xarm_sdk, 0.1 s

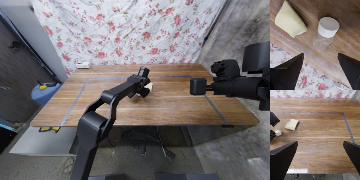R 351 -261 279, 76 -3 -65, -2 -100 2, 86. L 553 20 80, 67 3 -74, -47 79 -39, 64. Camera 83 40 541, 69 0 -72, -2 -100 -1
right.set_servo_cartesian([350.9, -260.5, 279.4, 178.2, -49.8, 0.0])
right.set_gripper_position(850)
left.set_servo_cartesian([552.8, 20.2, 80.0, -152.0, 32.7, -133.2])
left.set_gripper_position(636)

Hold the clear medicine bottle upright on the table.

right.set_servo_cartesian([350.9, -260.5, 279.6, 178.2, -49.8, 0.0])
left.set_servo_cartesian([552.3, 19.1, 75.4, -157.0, 34.8, -138.6])
left.set_gripper_position(651)
